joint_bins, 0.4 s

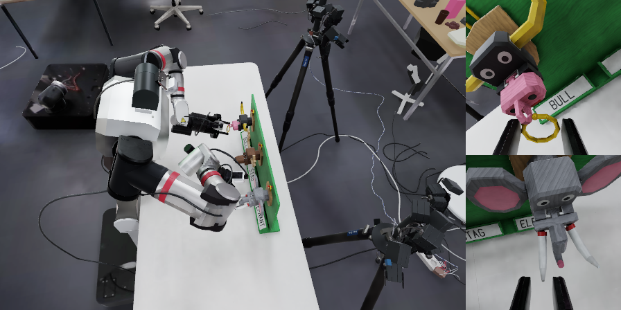R joints -82 -50 95 -132 -29 95 35, 292 -130 213, 49 -14 -86, -22 -97 3, 20. L joints -39 62 -90 -114 -51 76 5, 317 246 163, 91 -1 -41, -27 -77 -57, 40. Camera 231 -695 1285, 7 57 -82, 99 -13 0

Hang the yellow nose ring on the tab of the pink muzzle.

128 128 128 128 128 128 128 60 127 130 129 124 130 128 130 0
